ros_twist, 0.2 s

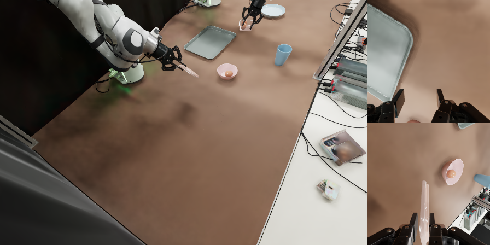R 367 -489 205, 57 41 -71, 25 74 63, 20. L 464 130 118, -15 -47 -87, 88 34 -34, 53. Camera 853 -1124 863, -36 44 -82, 83 55 -8

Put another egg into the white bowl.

right_twist: {linear: {x: 0.000, y: 0.000, z: 0.000}, angular: {x: 0.00, y: 0.00, z: 0.00}}
right_gripper: {position: 0.000}
left_twist: {linear: {x: -0.020, y: 0.103, z: 0.003}, angular: {x: 0.07, y: 0.17, z: 0.07}}
left_gripper: {position: 0.053}
